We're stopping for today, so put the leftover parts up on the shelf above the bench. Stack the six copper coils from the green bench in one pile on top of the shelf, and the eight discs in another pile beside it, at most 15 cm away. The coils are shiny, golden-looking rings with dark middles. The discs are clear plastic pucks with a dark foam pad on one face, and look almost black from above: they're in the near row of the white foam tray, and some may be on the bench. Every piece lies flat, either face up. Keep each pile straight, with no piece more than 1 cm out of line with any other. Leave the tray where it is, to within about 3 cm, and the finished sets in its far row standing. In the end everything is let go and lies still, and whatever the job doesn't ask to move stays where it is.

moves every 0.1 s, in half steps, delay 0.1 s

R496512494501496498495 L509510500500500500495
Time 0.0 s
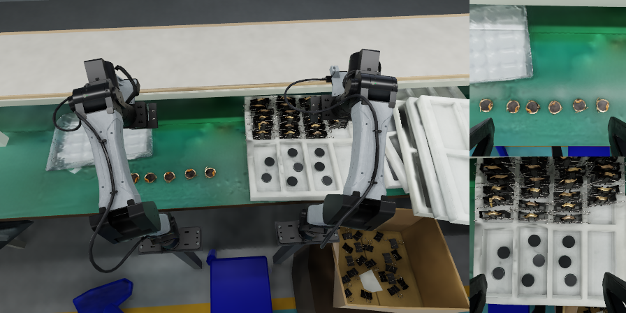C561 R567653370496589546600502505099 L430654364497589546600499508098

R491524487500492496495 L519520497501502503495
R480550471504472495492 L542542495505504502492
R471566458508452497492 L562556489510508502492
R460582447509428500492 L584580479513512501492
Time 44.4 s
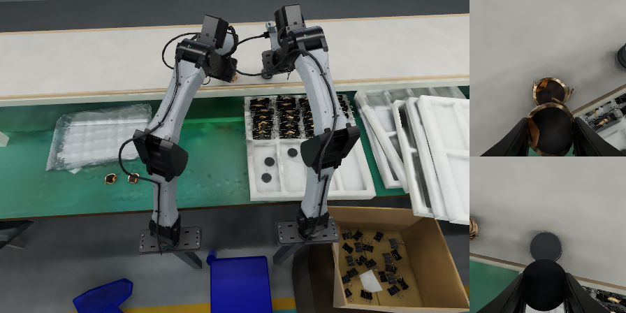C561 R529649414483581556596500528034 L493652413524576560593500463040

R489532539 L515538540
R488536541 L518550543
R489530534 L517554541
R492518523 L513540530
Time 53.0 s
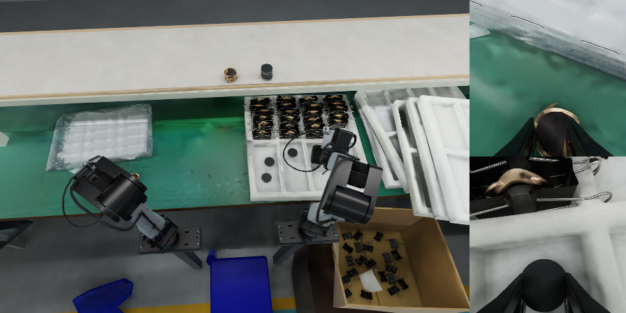C561 R583723378506579560599500489034 L379727352460570559582499557028

L511514496495502496500
L511516496495502496500
L511514496495502496500
L511514496495502496500
L510514498495502496500
L510514498496502494500
L510514498495502496500
R502486501 L510498498495502496500
R502472501 L510484498495502496500
R500436504 L509440500497504497500
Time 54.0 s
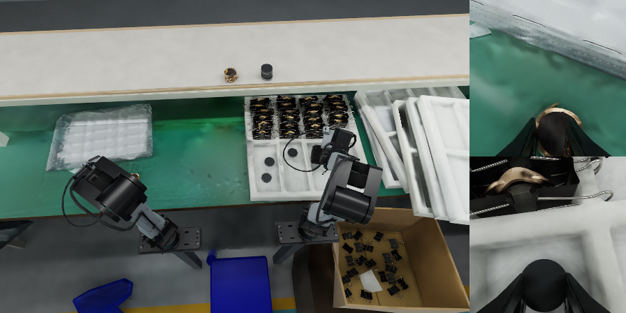C561 R583723377506580559599501489034 L379727352460571558582499557026

R502400514506500496500 L506398501500506500500
R489354539514494493500 L517348525507514510500
R473332549516490494500 L517302554517522521500
R452332557515486496500 L551304576520530524500
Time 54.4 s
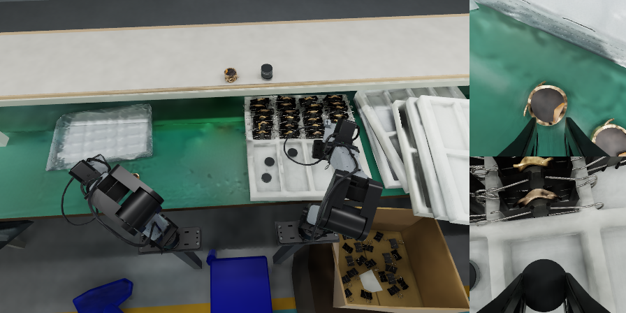C561 R579707377502583556600502493034 L388715350471580552584495554025

R440336561515484496500 L582326581520532520500
R429346560512482497500 L606354581517534516500
R426352561510482498500 L613362580517532512500
R423362564509482500500 L613364580517530510500
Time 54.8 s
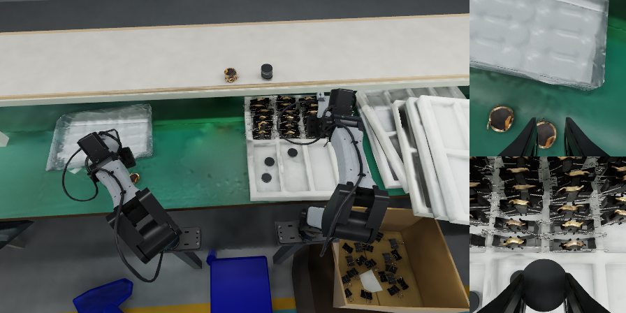C561 R567684385496581559600501505034 L405698361480578559594498535025

R423366564507482499500 L616364579518530508500
R417372568507482499500 L618364578519530506500
R412376574509482500500 L621366577520530505500
R406400582507484499500 L622372575516530503500
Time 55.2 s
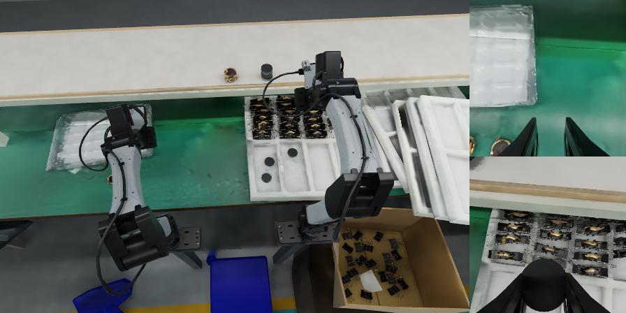C561 R552662395488580559598501519034 L428683374494577563599499511025

R401418587507488499500 L623378573514532502500
R415446582504492500500 L626376575515532500500
R429464573 L628378576516530498500
R456478555 L633386580514528498500
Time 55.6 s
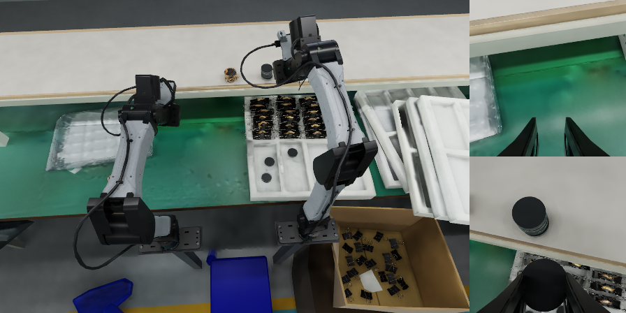C561 R534649407482579558596501529034 L451669386508577563599500487025

R470482541504504500500 L635392581515528496500
R489490524 L635408585513524495500
R499492517504504500500 L632420586513522495500
R504496511 L614432578513516495500
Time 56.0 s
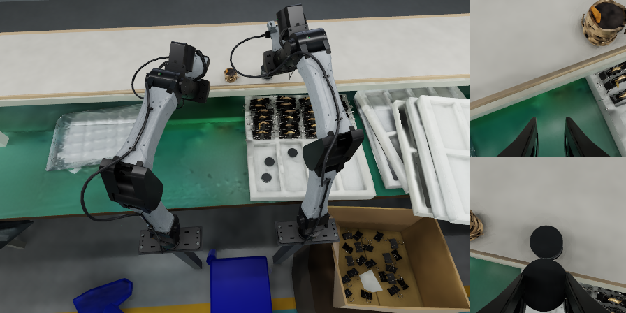C561 R529648412482579558596501529034 L476659400520577561595500469025

R502496510 L595438567513510495500
R502496510 L563440546513504495500
R502496510 L541442532514500493500
R502498510 L518446515511496494500
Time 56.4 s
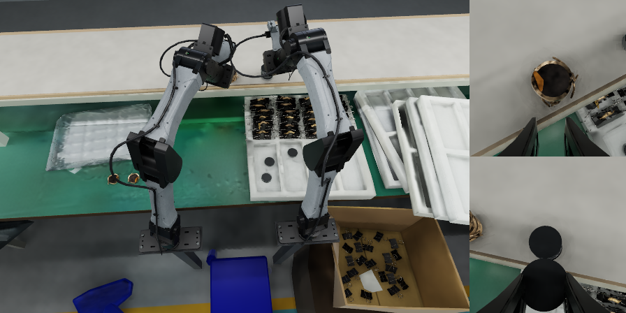C561 R529647413482579559596501528034 L492656411525577559592500461025

R501500507 L504450506511496494500
R499500506 L498454504511496494500
R500498504 L499458502511498494500
L499458502511498494500
